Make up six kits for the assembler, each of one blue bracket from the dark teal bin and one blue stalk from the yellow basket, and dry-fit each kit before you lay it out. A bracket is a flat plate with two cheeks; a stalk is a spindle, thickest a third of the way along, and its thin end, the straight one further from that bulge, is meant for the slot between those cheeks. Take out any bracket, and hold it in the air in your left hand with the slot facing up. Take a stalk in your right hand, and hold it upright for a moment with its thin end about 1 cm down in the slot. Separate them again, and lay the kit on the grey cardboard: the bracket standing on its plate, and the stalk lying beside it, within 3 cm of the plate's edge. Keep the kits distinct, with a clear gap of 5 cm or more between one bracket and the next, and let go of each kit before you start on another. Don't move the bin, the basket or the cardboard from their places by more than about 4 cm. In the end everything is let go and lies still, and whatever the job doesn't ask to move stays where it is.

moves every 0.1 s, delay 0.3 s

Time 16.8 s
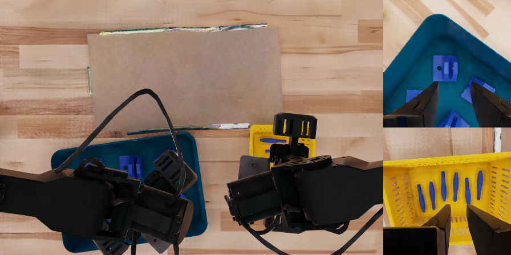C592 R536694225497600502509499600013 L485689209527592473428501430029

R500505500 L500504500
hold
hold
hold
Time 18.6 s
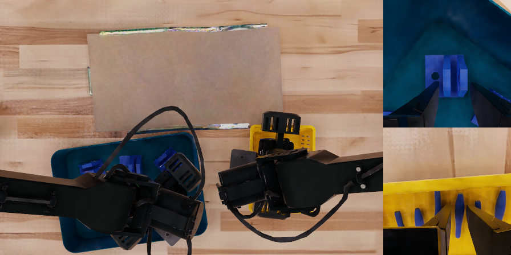C592 R534712225498600502509499600010 L486706208525594475428501431025

R500500500500500500493 L499500500500500500490
L500500501500500500490
L500500500
hold
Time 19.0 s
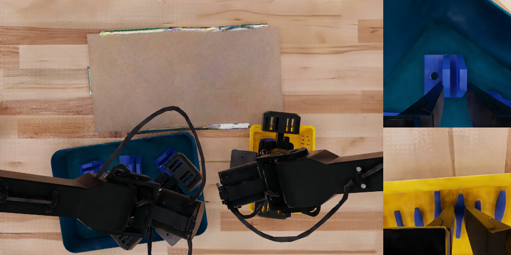C592 R534712225498600502509499600007 L486706208525594475428501431020

hold
hold
hold
R500492500 L500491500
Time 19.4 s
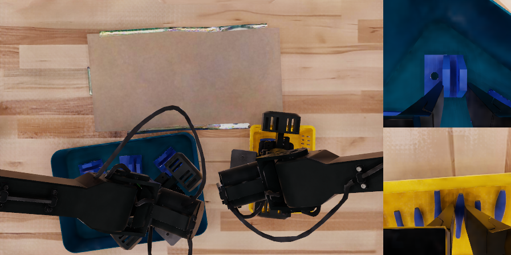C592 R534712225498600502509499600007 L486706208524594475428500431020

R500484500 L500482499
R498463500499500502494 L502463507500495500490
R498446501500500503494 L502450514500491501490
R490436504500499514493 L507442532500479501490
R485436506500497523494 L511443546501469502490
R476439510501497535494 L513454554500463501490
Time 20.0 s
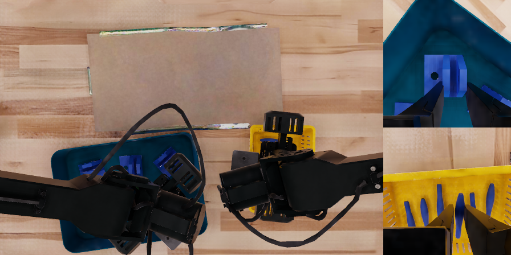C592 R534702225497600501509499600007 L487697209525594476430500429020

R472441513502497541494 L513466555499463500490
R470460515503497544494 L512485550499466499490
R471477515503497544494 L512495544499469498490
R471491514503498544494 L507501525500482498490
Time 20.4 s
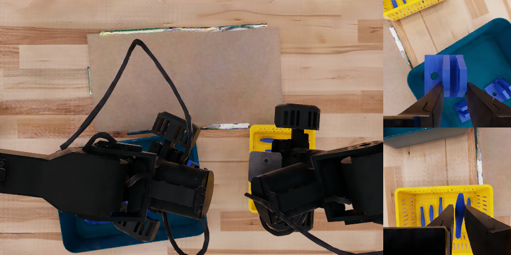C592 R527677228463593500505502600007 L491676227531594489466500406020

R471493514503499545494 L503501511500493499490
R474496514503499542494
R477496513502499540494
R484496509501500529494
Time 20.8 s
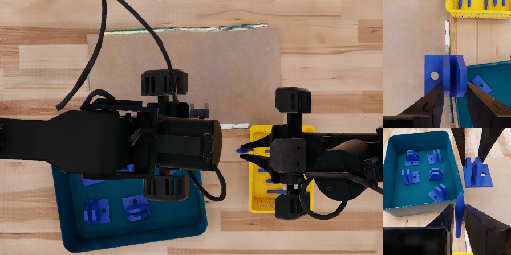C592 R514669233416554500501501600007 L495674241536593501500501400020

R490497506500500519494
R495500503500500508494
R498500502
hold
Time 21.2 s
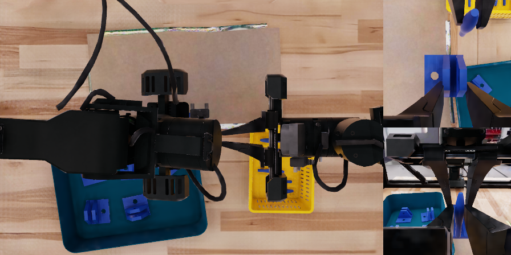C592 R505666238400508500500500600007 L495674242536593501500501400020

hold
hold
hold
hold
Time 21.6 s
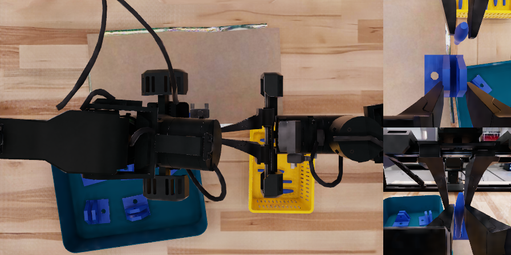C592 R504667239400504500500500600007 L495674242536593501500501400020

R499500501
R497500501
R494498502501500501494
R490498502
R489498501
R489498501
R490498501
R490497500
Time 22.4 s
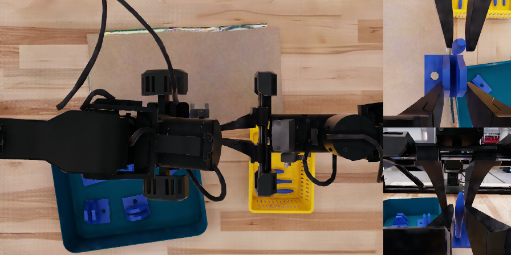C592 R501666239400503500500499600007 L495674242536593501500501400020

R493498500
R495499500
R498500501
hold
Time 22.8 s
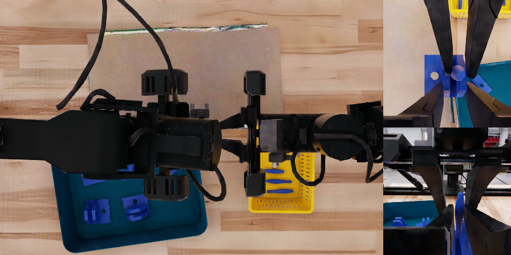C592 R497665239400503500500499600007 L495674242536593501500501400020

hold
hold
hold
hold
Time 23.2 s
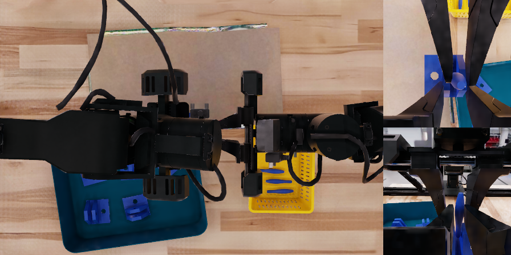C592 R496665239400503500500499600007 L495674242536593501500501400020

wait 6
R507498500
R514496500
R535495500 L501501501
R553494499500500499494 L501501501
R563501507499502492494 L513514515
R565508514498503485494 L524527529
R565518524496506476494 L534539543500499500490
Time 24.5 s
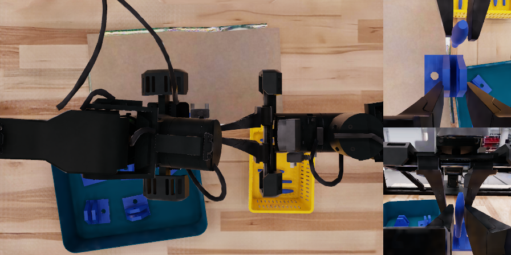C592 R506663239400503500500499600007 L495674242536593501500501400020

R566524529495507471494 L539543547
R550521532494509470494 L541545549501499500490
R534521531495509469494 L541545549501498500490
R516519532495510470494 L532538539
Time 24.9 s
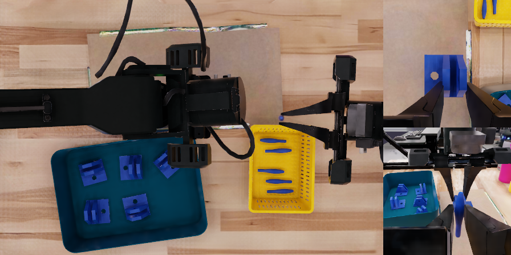C592 R532667247404527506506501600007 L505686254535593501501500400020

R506520532495510470494 L524531529
R502517527497508475494 L512518514
R501513521498506481494 L504508505
R501506511499503490494 L500503500500500500514
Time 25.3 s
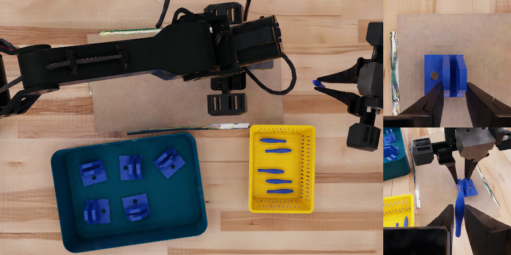C592 R544676260425565514521502598007 L518703272535594502503501400020

R500502505499502496494 L500501500500500499510
L499501500500500500507
hold
hold
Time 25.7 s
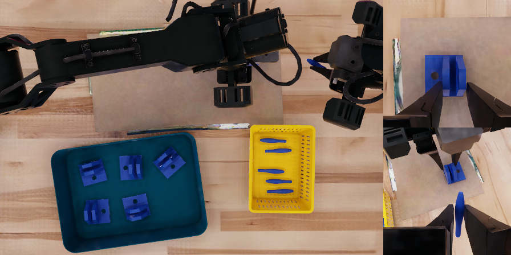C592 R545681267443581517528499596007 L520706274535594502503501400026

hold
hold
hold
hold
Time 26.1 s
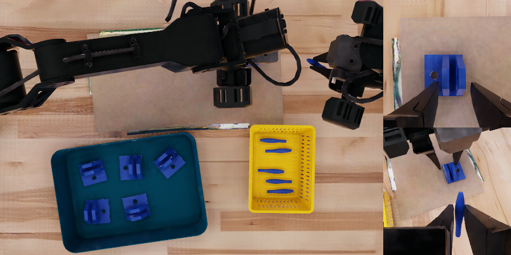C592 R545681267444581517528499596007 L520706274535594501503501400030

hold
R499501500501498499494 L500490499
R499502500502497498494 L500481500
R497507501506489494494 L494467492500497500500
R495511502509482490494 L487459486499494500500
R493517504513472486494 L474461467499486501500
R491521504515466483494 L463466454498480501500
R490523504515461481494 L457484446498477501500
